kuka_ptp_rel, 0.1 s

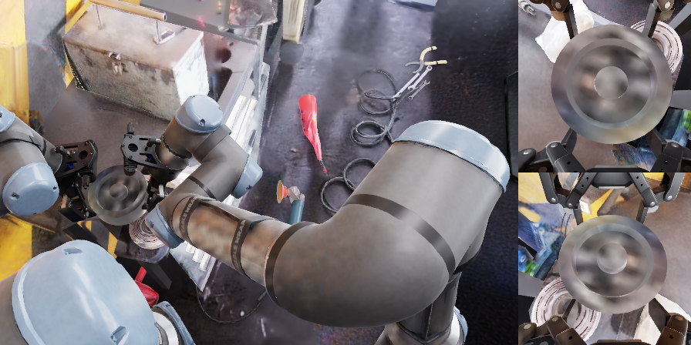R joints -40 -112 -111 -26 113 -46, 425 217 983, -9 51 -85, 99 17 0, 88. L joints -53 -86 -128 -62 80 118, 404 331 984, 3 -20 -98, -99 -17 0, 88. Camera 34 -36 1805, 48 -1 -88, 1 -100 2

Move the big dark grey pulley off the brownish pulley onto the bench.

R: PTP_REL {A1 -0.04, A2 -0.65, A3 1.05, A4 -0.41, A5 0.02, A6 -0.04}
L: PTP_REL {A1 0.13, A2 -0.80, A3 0.75, A4 0.03, A5 0.01, A6 0.13}
